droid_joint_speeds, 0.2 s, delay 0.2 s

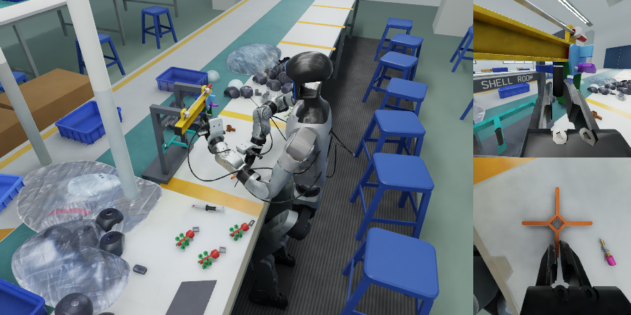R joints -50 -42 59 -26 84 62 -30, 210 -21 23, 23 41 -88, 86 -51 -1, 5. L joints -31 17 -15 -1 -27 1 -22, 376 -5 232, 65 -69 33, -72 -69 -2, 14. Camera -34 966 893, 22 -75 -63, -96 -28 0

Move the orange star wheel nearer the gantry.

[0.00, -0.02, 0.01, -0.01, 0.00, -0.02, 0.01, 1.00, 0.00, 0.00, 0.00, 0.00, 0.00, 0.00, 0.00, 1.00]
